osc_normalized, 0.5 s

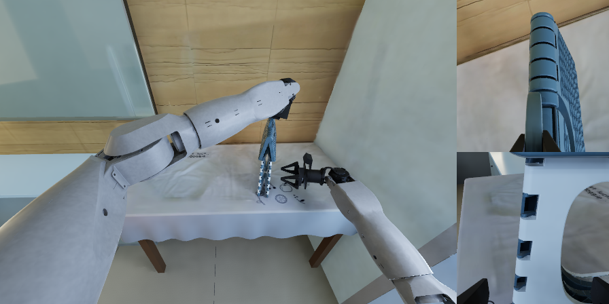R 671 -195 144, 29 95 -14, 96 -29 0, 65. L 808 -141 366, 76 -11 -64, -27 -95 -17, 10. Base. Camera 151 60 606, 83 -1 -55, -1 -100 0

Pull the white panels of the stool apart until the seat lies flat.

[-0.002, 0.015, -0.005, -0.002, -0.002, 0.006, -0.46, -0.016, -0.025, -0.009, -0.006, 0.016, -0.010, 1.00, 0.000, 0.000, 0.000]
